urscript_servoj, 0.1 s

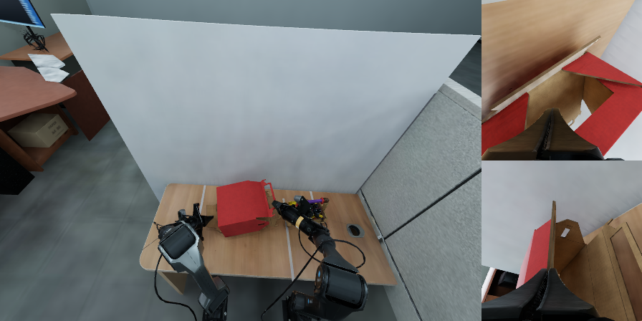R joints -13 83 -33 -77 -49 107, 351 -60 174, 72 61 -32, 11 -57 -82, 2. L joints 48 106 -44 -69 67 12, 311 232 71, 63 -60 -50, 73 22 65, 0. Camera -120 79 924, 69 3 -72, 8 -100 3
servoj([-0.2256, 1.4565, -0.5746, -1.3480, -0.8609, 1.8668]) # right
rq_move(249) # right
servoj([0.8295, 1.8510, -0.7685, -1.1979, 1.1689, 0.2084]) # left
rq_move(255) # left

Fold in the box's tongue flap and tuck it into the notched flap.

servoj([-0.2836, 1.5386, -0.5432, -1.3096, -1.0171, 1.8586]) # right
rq_move(255) # right
